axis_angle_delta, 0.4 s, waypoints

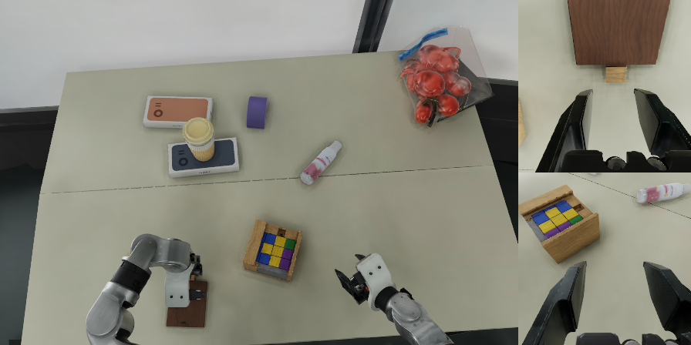R 280 -173 122, 68 53 -51, 60 -80 -1, 50. L 273 178 48, 3 0 -100, 1 100 0, 36. Camera 48 -8 1058, 43 3 -90, 3 -100 -2

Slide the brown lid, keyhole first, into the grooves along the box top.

right position: 0.0 0.0 0.0; gripper: 5.0
left position: 0.1 0.1 -3.1; rotation: 0.99 -0.06 0.08 0.2; gripper: 3.6
